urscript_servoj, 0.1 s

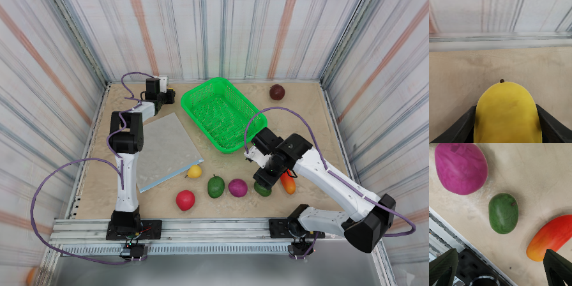R joints 41 67 63 -79 1 -9, 150 -180 165, 10 6 -99, 76 -65 4, 71. L joints -5 141 102 4 10 -5, 647 223 34, 79 -23 -57, -16 -97 17, 45. Camera -165 3 956, 49 0 -87, -1 -100 0
servoj([0.7089, 1.1661, 1.0967, -1.3821, 0.0121, -0.1540]) # right
rq_move(67) # right
servoj([-0.0804, 2.4693, 1.7820, 0.0760, 0.1708, -0.0899]) # left
rq_move(136) # left

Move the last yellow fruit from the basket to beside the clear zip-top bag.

rq_move(66) # right
servoj([-0.0795, 2.4817, 1.7754, 0.1048, 0.1755, -0.0946]) # left
rq_move(77) # left
